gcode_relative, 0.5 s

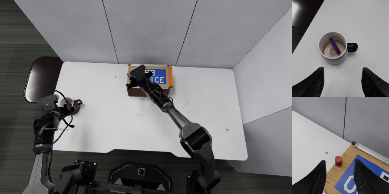R 488 78 228, 68 53 -50, 61 -79 -1, 35. L 274 402 223, 53 23 -81, 41 -91 1, 49. Camera 52 -18 996, 37 3 -93, 7 -100 0

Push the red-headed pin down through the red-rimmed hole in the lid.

T1 G91 G1 X0.0 Y0.0 Z0.0 A0.0 B0.0 C0.0 S35.6
T2 G91 G1 X1.0 Y-0.1 Z0.1 A0.0 B0.0 C0.0 S49.6
